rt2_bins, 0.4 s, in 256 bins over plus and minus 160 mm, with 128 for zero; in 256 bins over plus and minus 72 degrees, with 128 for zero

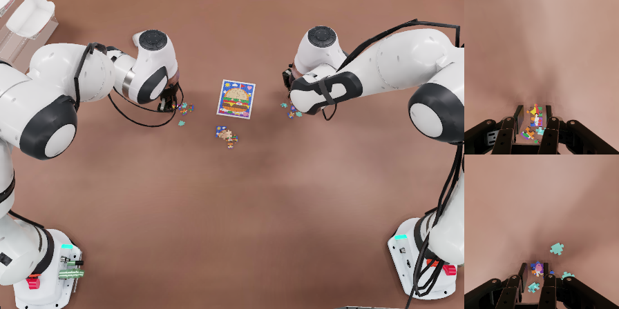R 466 -204 21, 5 3 -100, -81 -59 -6, 27. L 460 185 19, 1 0 -100, 96 -27 1, 31. Camera -187 17 1302, 34 -1 -94, -3 -100 0

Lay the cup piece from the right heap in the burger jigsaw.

0 128 128 128 128 128 128 175 128 128 128 128 128 128 162
